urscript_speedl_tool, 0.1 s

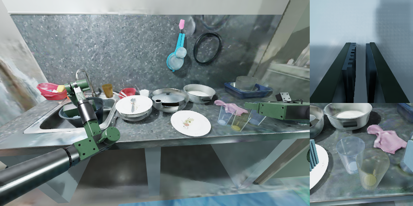R 435 242 372, 1 42 91, 100 0 -1, 86. L -480 471 581, -16 93 32, 89 0 46, 9. Base. Head 0 31. Camera 445, -1 52 85, 100 1 0

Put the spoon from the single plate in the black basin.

speedl(in_tool([0.000, 0.000, 0.000, 0.00, 0.00, 0.00]), a=5) # right
rq_move(0) # right
speedl(in_tool([-0.003, 0.051, -0.002, -0.07, 0.03, 0.09]), a=5) # left
rq_move(255) # left
set_base([0.000, 0.000, 0.00])
set_head([0.00, 0.00])
